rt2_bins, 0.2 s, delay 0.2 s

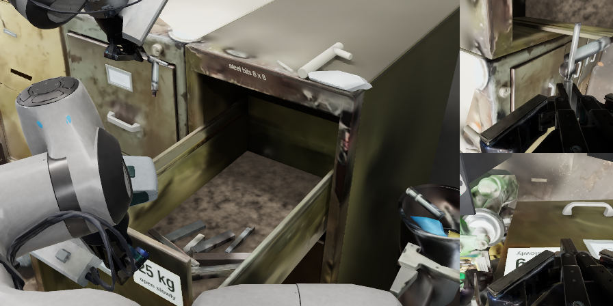R 11 -94 1356, 20 1 -98, 0 100 1, 1. L 387 197 1501, 53 14 -84, -84 -9 -54, 10. Camera -412 -583 1983, 69 48 -55, 57 -82 0

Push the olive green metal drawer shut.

0 137 128 128 128 125 128 255 128 129 127 128 129 129 254
